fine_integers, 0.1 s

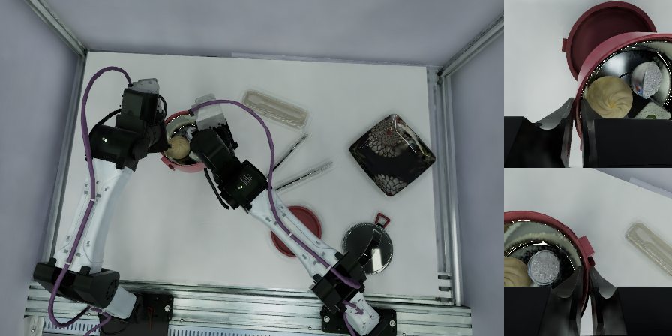R 462 113 212, 81 34 -48, 40 -91 3, 9. L 426 241 206, 46 5 -89, 14 -99 1, 9. Camera 197 -1 1009, 21 1 -98, 6 -100 0
46200,11321,21208,-24944,-5521,-14951,903,42560,24085,20563,-30237,-2132,-7407,882

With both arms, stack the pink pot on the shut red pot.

47502,12009,20943,-24226,-5404,-15433,0,43363,24361,20443,-29936,-2704,-7740,0
